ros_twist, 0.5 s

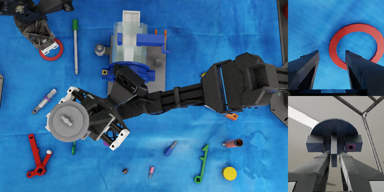R -109 105 304, -22 25 94, 63 77 -5, 7. L 167 277 20, 1 0 -100, -78 -62 -1, 27. Camera -168 -2 809, 21 -2 -98, 1 -100 2

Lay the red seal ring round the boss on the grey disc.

right_twist: {linear: {x: 0.000, y: 0.000, z: 0.000}, angular: {x: 0.00, y: 0.00, z: 0.00}}
right_gripper: {position: 0.000}
left_twist: {linear: {x: 0.000, y: -0.001, z: -0.015}, angular: {x: 0.00, y: 0.00, z: 0.00}}
left_gripper: {position: 0.027}
